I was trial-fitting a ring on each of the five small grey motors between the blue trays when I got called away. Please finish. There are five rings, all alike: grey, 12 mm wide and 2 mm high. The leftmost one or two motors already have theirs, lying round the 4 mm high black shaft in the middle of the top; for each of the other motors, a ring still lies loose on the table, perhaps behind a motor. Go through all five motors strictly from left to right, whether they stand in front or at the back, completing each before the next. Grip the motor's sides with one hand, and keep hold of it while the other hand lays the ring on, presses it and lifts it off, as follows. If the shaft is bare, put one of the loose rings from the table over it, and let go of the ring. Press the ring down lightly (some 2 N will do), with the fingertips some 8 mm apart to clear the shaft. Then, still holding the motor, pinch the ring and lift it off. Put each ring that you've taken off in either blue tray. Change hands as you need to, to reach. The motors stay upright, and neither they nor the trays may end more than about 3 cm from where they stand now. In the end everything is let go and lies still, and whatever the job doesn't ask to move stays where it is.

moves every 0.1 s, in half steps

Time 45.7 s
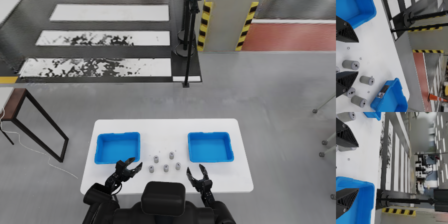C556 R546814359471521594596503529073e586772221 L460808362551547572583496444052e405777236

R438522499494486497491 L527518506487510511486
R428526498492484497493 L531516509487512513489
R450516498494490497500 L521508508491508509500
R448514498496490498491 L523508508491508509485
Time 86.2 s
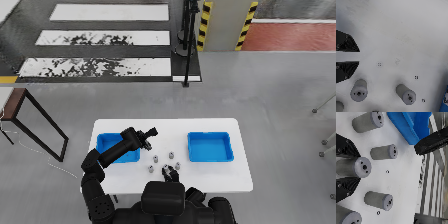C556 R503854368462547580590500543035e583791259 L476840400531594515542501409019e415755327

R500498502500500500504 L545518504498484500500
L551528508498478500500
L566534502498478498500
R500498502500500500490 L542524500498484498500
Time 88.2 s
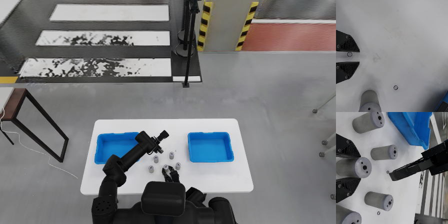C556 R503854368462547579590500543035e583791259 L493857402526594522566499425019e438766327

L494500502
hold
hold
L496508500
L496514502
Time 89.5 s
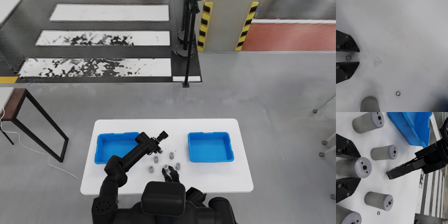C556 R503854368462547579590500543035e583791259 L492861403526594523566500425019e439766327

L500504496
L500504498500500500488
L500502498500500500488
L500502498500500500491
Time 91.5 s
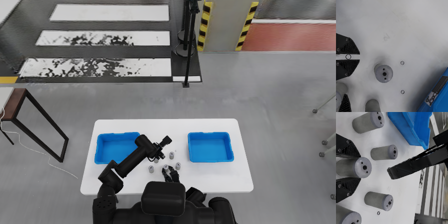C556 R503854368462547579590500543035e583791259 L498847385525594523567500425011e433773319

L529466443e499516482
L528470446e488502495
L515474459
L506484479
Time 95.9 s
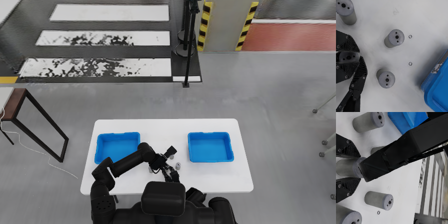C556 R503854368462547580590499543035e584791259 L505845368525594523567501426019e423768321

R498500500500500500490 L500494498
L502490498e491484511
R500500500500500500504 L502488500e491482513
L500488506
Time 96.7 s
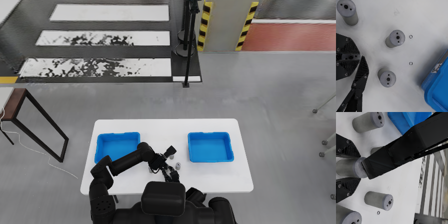C556 R503854368462547580590500543035e583791259 L504844367525594523567500426011e422766323

L504500502
L506502501e497490506
L504504502e495490506
L500502502
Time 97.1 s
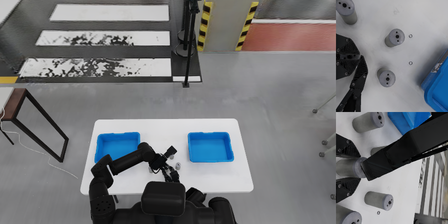C556 R503854368462547580590500543035e583791259 L505844367525594523567500426010e422765323

L500502500
hold
L500502500
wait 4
L500498502
L500494502
L500494502502500500509
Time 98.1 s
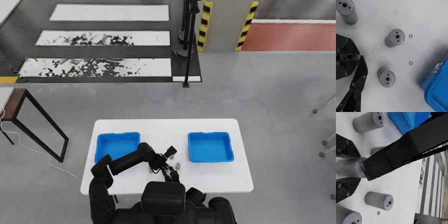C556 R503854368462547580590500543035e583791259 L505844367525594523567500426011e422765323

L500494502502500498509
L502498502500500498508
L504502500
L504504500
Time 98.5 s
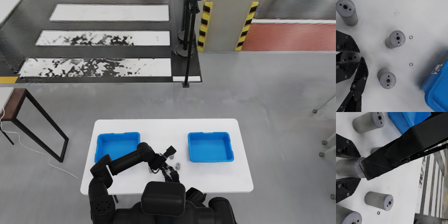C556 R503854368462547580590500543035e583791259 L504845368525594523567500426019e421765323

L506504500
L504502498
L504500498
R500500500500500500490 L504500498
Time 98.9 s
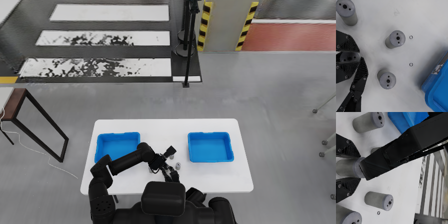C556 R503854368462547580590500543035e583791259 L504845368525594523567500426019e421765323

R500500500500500500504 L506500498
L506500498500502500488
L504500500500502500488
R500500500500500500490 L504502498500500500491
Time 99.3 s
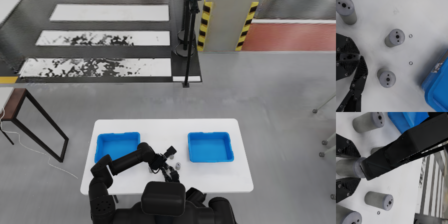C556 R503854368462547580590499543035e583791259 L505845367525594523567500425012e422765323

hold
R500500500500500500504
hold
L500502500500500500504
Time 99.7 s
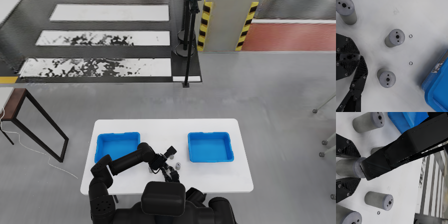C556 R503854368462547580590499543035e583791259 L505845368525594523567500425012e421765323

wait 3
L490476505
L479450512
L458450526
L445464537
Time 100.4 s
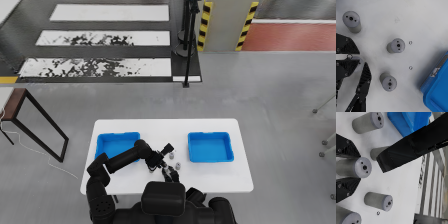C556 R503854368462547580590500543035e583791259 L498839370525594522567500425012e417762324

L439476535
L441478535
L439484535
L437488535
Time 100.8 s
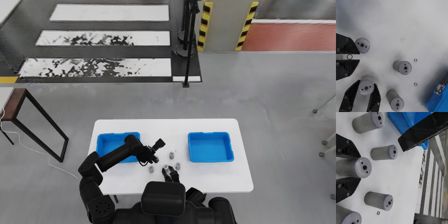C556 R503854368462547580590500543035e583791259 L485836376525594522567500426012e409756323

R500500500500500500517 L439490533e459462495
R500500500500500500518 L436494531e461462495
R500500500500500500514 L435494534
R500500500500500500506 L437498533
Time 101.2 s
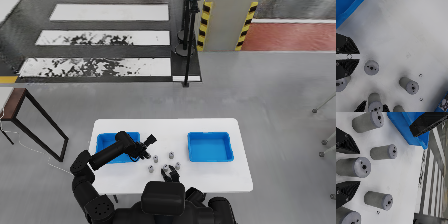C556 R503854368462547580590500543050e584791259 L472836383525594522567500425012e402750322

L437502533
L436504531
R505488488 L436506531
R510476477 L437508533
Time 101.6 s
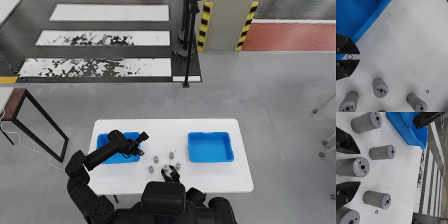C556 R504852367462546580590499543051e585790258 L459837389525594523566500425012e397746320

R513474469 L435510534
R513470467 L436516531
R513464467 L438522531
R513462467 L440526529
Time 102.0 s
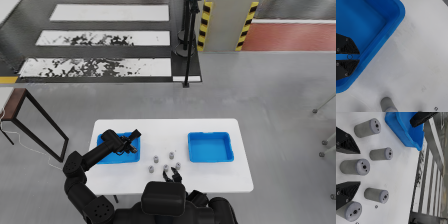C556 R506845361462546580590499543051e590787253 L447842395525594523566500425012e395745319

R510466473 L446536527
R508476477 L456542522e508522497
R507482483 L467542515e510526497
R505492488 L485528507
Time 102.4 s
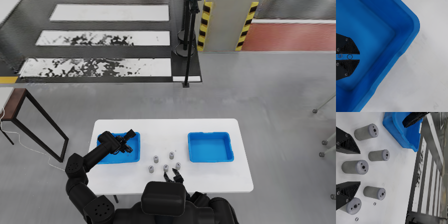C556 R508840358462546580590499543051e594784251 L438849399525594523567501425012e397748318

R503492490 L495524506
R503494490 L500524504
R503494490 L502526500
R501498492 L500522500
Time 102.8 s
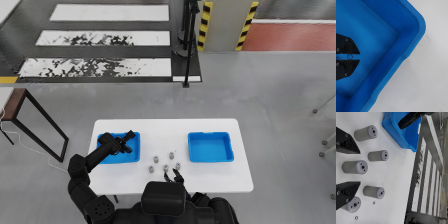C556 R509838357462546580590499543051e595783250 L437854400525594523567501426012e398750319

R501498492 L502516500
R501500494 L504514500
R502504496 L504514502
R500504496 L504514500
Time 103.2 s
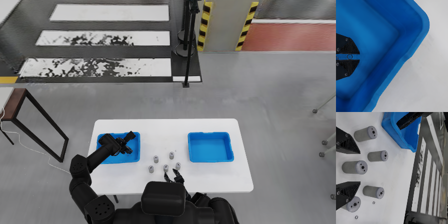C556 R509837356462546580590499543051e596783250 L437857400525594523567501426012e400752319

R500504496 L502514498
R500504496 L504508500500500498514
R500504496 L504504500500500498508
R500504496 L504500502500500500506
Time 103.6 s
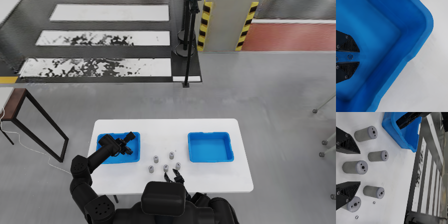C556 R509837356462546580590499543051e596783249 L437859399525594523567500426019e400752319

R500504498 L504498502
L504498502
hold
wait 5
R509500511492490497468 L502468500502502498500
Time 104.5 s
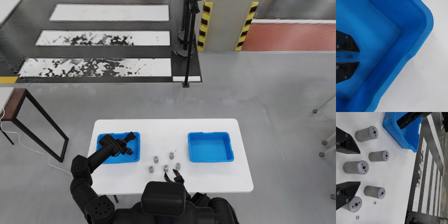C556 R509839355461549578590500545048e596783250 L437858399525594523567500425019e400752319

R518498525485480493468 L502438500504504496500
R521484536493484493476 L500440506
R517486531493486493491 L520448500505508494500
R514494525489482493500 L540446493507514489500
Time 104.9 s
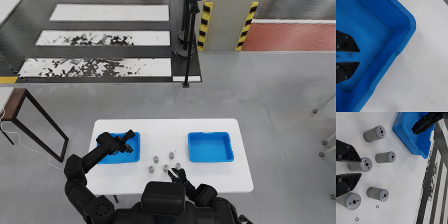C556 R512839359454558567583501556021e602781258 L440847399530592524563500422019e395748317

R521488536491482493500 L544438492509514489500
R514490525498490494500 L530460498505510492500
R512492523498488494500 L542478495505510492500
R512498521491484493500 L555484489507512489500
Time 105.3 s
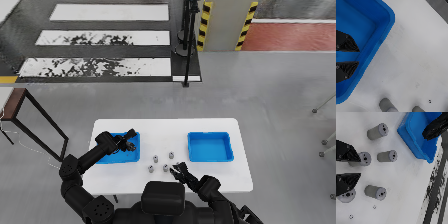C556 R514838363450564559576501564020e605780267 L448839398538589526557501418019e392745315

R521494534491484489500 L571482484507514487500
R514494525495488492500 L545490488503510492500
R514496525495488492500 L549496490503510492500e505520494
R514502521491484491500 L563502489505512490500e510528495
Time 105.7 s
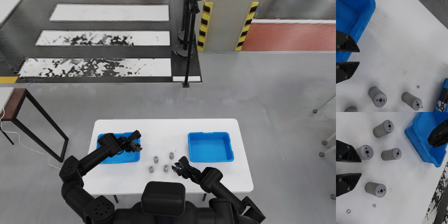C556 R517839367448570549569500572020e607778277 L459837397546585527550501413019e392747314

R517498531493482491500 L581504481505514486500
R512498521495488492500 L551504486503510492500
R514502521495488490500 L549506488503510492532
R514504521493484491500 L563510489505512488532
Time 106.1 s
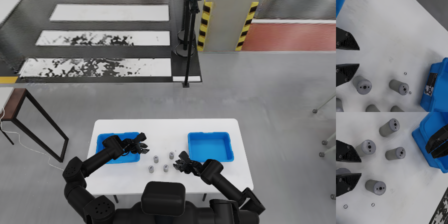C556 R520839371448575540561501579020e608775286 L472837395554580526542501409035e394751314

R521500530495484488500 L573514482505514486524
R514500521495488490500 L545514484501510492509
R514502521495488490500 L545516486501510492500
R516506521495484488500 L559516489503512490500
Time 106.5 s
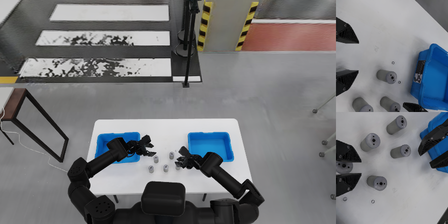C556 R522840375449581531552501585020e607771296 L484838393562574524535501406050e398755315

R518506529495482486500 L571522480503514488500
R514504521497488490500 L545518486501510492500e522530498
R516506527497484488500 L543520486501510492500e526532498
R518514527493474483500 L557518489501510488500
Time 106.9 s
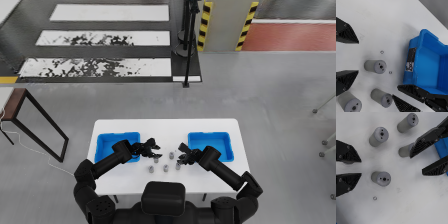C556 R526842379454586520541501591020e606767305 L496841391570569520526501404051e404761316

R514506529497484486500 L543516488499508490500
R514510527497482486500 L525514492500506494500
R518520527492474481500 L524516494502506496500
R521524536496470476500 L527514490500506496500
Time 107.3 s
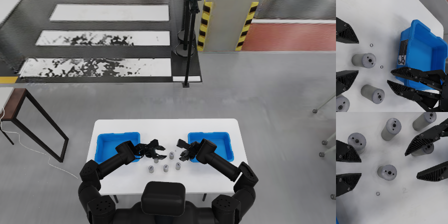C556 R530845384462592510526500597020e602761315 L503843389574565517521501402051e408764317

R519530535496470478500 L517514491500504496500
R518536523496474478500 L508508495
R513532517498478480500 L501506494
R507526511499480486500 L500504496
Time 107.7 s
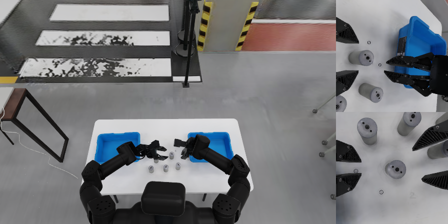C556 R533851388474597502508501600020e595758323 L505844389575564516520501402051e410765317

R503514508501490492500 L500504498
R502512504501492494500 L498504498
R500514502501490492500 L498504496
R500514502499488492500 L498504496
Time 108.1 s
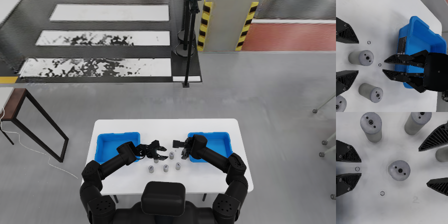C556 R534854389479598500502500600020e592758325 L505844389575564516520501402051e410765317

R498514502499488492500 L500504496
R500508504502494496500 L500502496
R498508500 L500504496
R498512500500498500500 L498504496
